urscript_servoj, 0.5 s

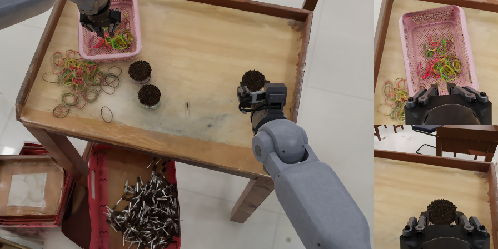R joints -1 72 -55 71 76 -22 17, 670 111 239, 65 47 -60, 59 -80 1, 47. L joints 147 31 -97 -71 -160 36 -59, 558 474 274, 14 11 -98, 58 -81 -1, 18. Camera 144 -44 1193, 33 22 -92, 56 -83 0
servoj([-0.0197, 1.2647, -0.9601, 1.2468, 1.3215, -0.3810, 0.2929]) # right
rq_move(120) # right
servoj([2.5738, 0.5454, -1.6848, -1.2353, -2.7918, 0.6339, -1.0326]) # left
rq_move(203) # left

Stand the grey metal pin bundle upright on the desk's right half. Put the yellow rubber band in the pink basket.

servoj([-0.0073, 1.3048, -0.9574, 1.1242, 1.3126, -0.3546, 0.2291]) # right
rq_move(139) # right
servoj([2.6359, 0.6084, -1.6818, -1.1352, -2.7342, 0.6272, -0.9389]) # left
rq_move(223) # left
